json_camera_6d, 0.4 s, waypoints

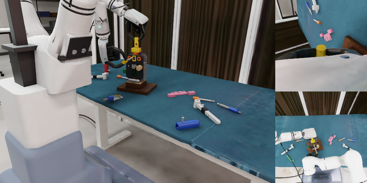R -57 -132 943, 87 49 7, -46 74 49, 15, tips -8 100 115, -25 113 146, -24 69 86, -40 74 73, -55 78 62. L -5 -248 1024, 0 94 33, 90 14 -41, 17, tips -13 97 116, 3 116 149, 10 72 83, 28 75 80, 45 79 71. Camera 377, 0 -94 -35
{"right": {"position": [-0.057, -0.132, 0.943], "rotation": [-0.183, 0.456, -0.871, -0.458, 0.744, 0.486], "gripper": 0.015, "thumb": [-0.008, 0.100, 0.115], "index": [-0.025, 0.113, 0.146], "middle": [-0.024, 0.069, 0.086], "ring": [-0.040, 0.074, 0.073], "little": [-0.055, 0.078, 0.062]}, "left": {"position": [-0.005, -0.248, 1.024], "rotation": [0.429, -0.299, 0.852, 0.903, 0.141, -0.405], "gripper": 0.017, "thumb": [-0.013, 0.097, 0.116], "index": [0.003, 0.116, 0.149], "middle": [0.010, 0.072, 0.083], "ring": [0.028, 0.075, 0.080], "little": [0.045, 0.079, 0.071]}}

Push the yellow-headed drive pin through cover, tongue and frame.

{"right": {"position": [-0.057, -0.132, 0.943], "rotation": [-0.184, 0.456, -0.871, -0.456, 0.745, 0.487], "gripper": 0.000, "thumb": [-0.009, 0.100, 0.116], "index": [-0.025, 0.114, 0.146], "middle": [-0.024, 0.069, 0.086], "ring": [-0.040, 0.074, 0.073], "little": [-0.055, 0.078, 0.062]}, "left": {"position": [-0.005, -0.223, 1.032], "rotation": [0.429, -0.301, 0.852, 0.903, 0.138, -0.406], "gripper": 0.000, "thumb": [-0.013, 0.097, 0.116], "index": [0.003, 0.116, 0.149], "middle": [0.010, 0.072, 0.083], "ring": [0.028, 0.075, 0.080], "little": [0.045, 0.079, 0.071]}}
